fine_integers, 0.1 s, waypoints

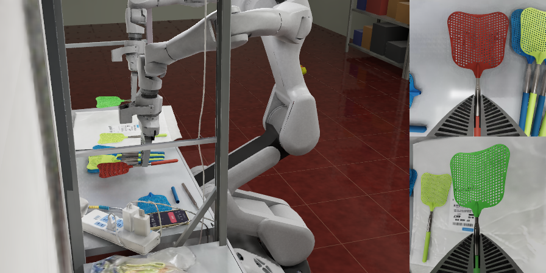R 314 -368 118, 11 23 -97, -6 -97 -24, 7. L 355 129 58, 10 -2 -99, 1 -100 2, 7. Base. Camera 582 1670 822, -25 -88 -40, -96 27 0
31401,-36797,11765,-28976,998,-1523,653,35506,12914,5771,31193,100,1598,700,0,0,0

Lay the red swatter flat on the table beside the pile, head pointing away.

31413,-36737,11813,-28915,984,-1482,0,34930,14456,3495,31193,100,1598,0,-1,-2,-2
